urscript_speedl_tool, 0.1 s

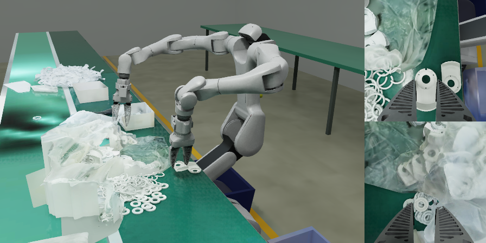R -330 734 1978, -9 97 -23, -99 -12 -12, 54. L -13 760 1542, -8 97 21, 94 0 35, 51. Camera 810, 0 34 94, 100 0 0

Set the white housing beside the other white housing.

speedl(in_tool([-0.004, -0.007, 0.001, 0.00, 0.00, 0.00]), a=5) # right
rq_move(141) # right
speedl(in_tool([-0.004, 0.006, 0.009, 0.00, 0.00, 0.00]), a=5) # left
rq_move(170) # left
